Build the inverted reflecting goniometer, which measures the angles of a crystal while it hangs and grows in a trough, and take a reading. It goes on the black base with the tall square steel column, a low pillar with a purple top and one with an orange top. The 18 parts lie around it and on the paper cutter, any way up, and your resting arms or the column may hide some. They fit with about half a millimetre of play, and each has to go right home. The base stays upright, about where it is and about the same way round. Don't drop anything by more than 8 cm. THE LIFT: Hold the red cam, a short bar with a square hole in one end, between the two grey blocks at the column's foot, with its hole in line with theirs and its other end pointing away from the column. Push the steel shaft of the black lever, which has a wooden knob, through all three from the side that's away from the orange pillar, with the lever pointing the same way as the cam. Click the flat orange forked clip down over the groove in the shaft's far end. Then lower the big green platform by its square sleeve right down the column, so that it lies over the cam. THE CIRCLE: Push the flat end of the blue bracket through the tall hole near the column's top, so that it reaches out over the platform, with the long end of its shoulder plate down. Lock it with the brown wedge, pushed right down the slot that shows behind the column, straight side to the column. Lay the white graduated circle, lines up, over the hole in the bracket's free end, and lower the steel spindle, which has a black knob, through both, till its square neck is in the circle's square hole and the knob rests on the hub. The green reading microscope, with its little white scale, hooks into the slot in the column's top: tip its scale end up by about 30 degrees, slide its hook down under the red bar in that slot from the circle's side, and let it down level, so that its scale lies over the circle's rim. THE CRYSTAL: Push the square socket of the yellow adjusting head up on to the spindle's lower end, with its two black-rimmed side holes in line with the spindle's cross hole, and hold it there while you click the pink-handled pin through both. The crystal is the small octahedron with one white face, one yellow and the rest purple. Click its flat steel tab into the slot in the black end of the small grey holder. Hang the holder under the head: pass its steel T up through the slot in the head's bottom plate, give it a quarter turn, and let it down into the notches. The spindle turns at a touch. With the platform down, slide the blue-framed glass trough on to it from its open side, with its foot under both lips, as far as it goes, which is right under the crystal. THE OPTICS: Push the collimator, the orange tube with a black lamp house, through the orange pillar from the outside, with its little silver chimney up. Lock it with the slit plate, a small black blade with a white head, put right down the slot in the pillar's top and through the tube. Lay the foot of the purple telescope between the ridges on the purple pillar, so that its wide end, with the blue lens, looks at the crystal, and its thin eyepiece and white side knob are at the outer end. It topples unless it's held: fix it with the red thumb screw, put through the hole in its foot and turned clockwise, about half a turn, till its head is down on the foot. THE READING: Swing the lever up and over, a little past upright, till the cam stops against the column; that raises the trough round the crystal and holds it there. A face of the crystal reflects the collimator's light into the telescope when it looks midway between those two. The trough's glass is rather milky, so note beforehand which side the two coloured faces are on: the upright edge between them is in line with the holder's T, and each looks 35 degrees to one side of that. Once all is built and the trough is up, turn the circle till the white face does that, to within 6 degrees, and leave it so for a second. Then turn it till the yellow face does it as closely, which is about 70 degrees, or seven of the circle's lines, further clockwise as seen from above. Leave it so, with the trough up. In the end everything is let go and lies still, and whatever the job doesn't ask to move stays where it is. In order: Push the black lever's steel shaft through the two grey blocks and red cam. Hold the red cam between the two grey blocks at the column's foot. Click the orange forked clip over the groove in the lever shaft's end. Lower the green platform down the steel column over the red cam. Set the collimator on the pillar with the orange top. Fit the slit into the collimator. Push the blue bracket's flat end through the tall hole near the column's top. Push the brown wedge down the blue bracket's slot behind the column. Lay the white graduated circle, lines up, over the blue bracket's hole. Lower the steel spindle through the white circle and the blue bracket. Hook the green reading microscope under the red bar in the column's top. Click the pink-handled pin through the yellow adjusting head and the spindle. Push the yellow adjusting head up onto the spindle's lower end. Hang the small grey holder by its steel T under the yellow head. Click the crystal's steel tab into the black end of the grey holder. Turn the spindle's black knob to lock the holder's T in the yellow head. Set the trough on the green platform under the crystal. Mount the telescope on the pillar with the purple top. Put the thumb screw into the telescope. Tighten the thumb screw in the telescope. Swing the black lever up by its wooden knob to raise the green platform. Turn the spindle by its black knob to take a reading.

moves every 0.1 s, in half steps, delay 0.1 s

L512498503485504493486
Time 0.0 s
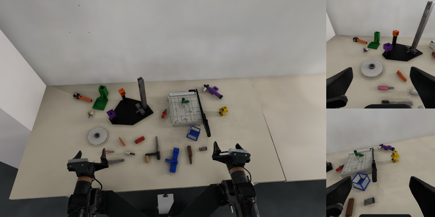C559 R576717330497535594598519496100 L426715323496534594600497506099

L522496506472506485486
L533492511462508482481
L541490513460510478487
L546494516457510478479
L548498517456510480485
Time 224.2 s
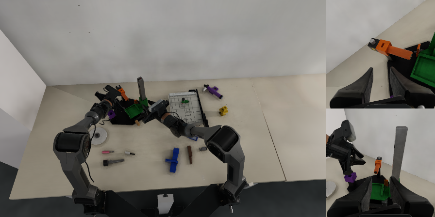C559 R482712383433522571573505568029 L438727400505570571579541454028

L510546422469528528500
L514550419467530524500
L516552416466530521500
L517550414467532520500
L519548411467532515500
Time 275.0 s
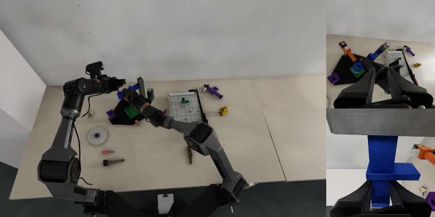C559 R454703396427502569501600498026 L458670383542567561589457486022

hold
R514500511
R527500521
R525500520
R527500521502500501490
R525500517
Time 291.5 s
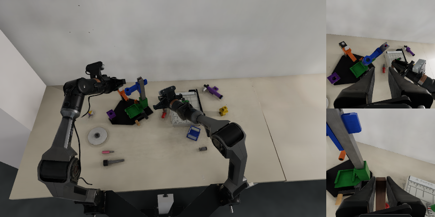C559 R500717402452548573586508551017 L458670383542567561589457486022

R475386564555498510490
R481384561554502512490
R489414540540502508490
R496444521522502506490
R502468508511502505490
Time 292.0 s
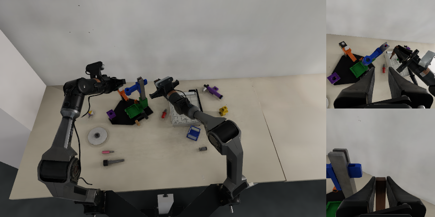C559 R496702413449524583585497553017 L458670383542567561589457486022

R502476504507502504490
R501476503505502503490
R501478503505502503490
R501478503505500503490
R499478502505500503490
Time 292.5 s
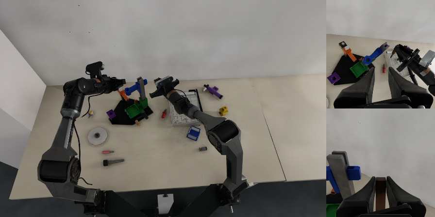C559 R496702413450523583585497552017 L458670383542567561589457486022

R501478503504500505490
R499478502504500505490
R499478502504500505490
R500478500505500503490
R500476500505500503490
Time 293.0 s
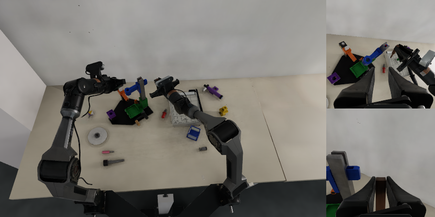C559 R496702413450523583585497552017 L458670383542567561589457486022

R499470502507500504490
R499464502509500505490
R499462502509500505490
R499458502510500506490
R499460502510500506490
R500462500509500505490
R500468500507500504490
R500476500505500503490
R500480500
R500484500503500502490
R500484500
R500484500
R500484500
R500484500
R500482500
R500484500
R500484500
R500484500
R500484500
R500484500
R500484500
R500486500
R500486500
R500486500
R500488500
R500488500
R500488500
R500488500
R500488500
R501488498
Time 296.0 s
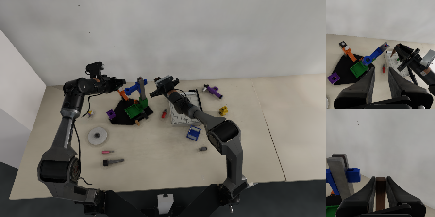C559 R496701414449522583585497552017 L458670383542567561589457486022

R501490498
R501494498
hold
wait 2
R485472498507498504490
R468444495514496508490
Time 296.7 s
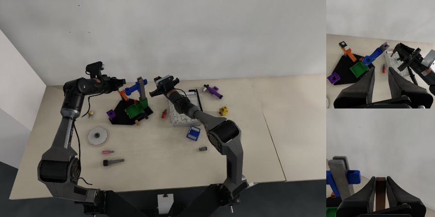C559 R496699414449520584585497552017 L458670383542567561589457486022

R460428492517494510490
R455426489519492511490
R459432487516492512490
R462438486516494512490
R460440485514494511490
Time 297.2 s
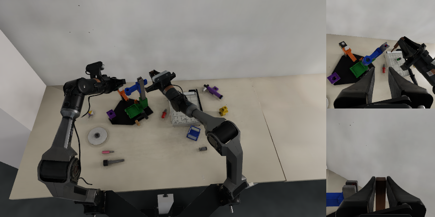C559 R489685413445505583583497555017 L458670383542567561589457486022

R460440485514492511490
R457448490514494516490
R453458497514496520490
R462484500508498514490
R476508502500498507490
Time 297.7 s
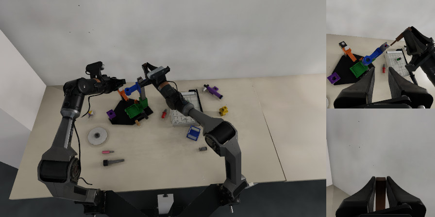C559 R481671412442489581581499558017 L458670383542567561589457486022

R489522503
R492520502
R493520503
R493520503
R492520502
R492520502
R493520503
R493520503
R492520502
R492520502
R493520503
R491526504
R488530504
R488532504494500499490
R486532503492500498490
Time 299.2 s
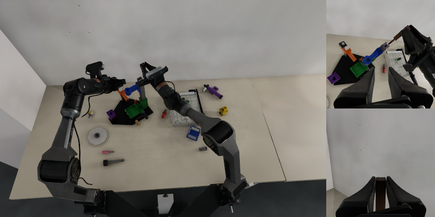C559 R480673412442488581581500558017 L458670383542567561589457486022

R487528502494500499490
R489524503
R492520502
R493516500
R496512500497500498490
R497508498
R497508498
R496510500
R496510500
R496510500
R496510500
R496510500
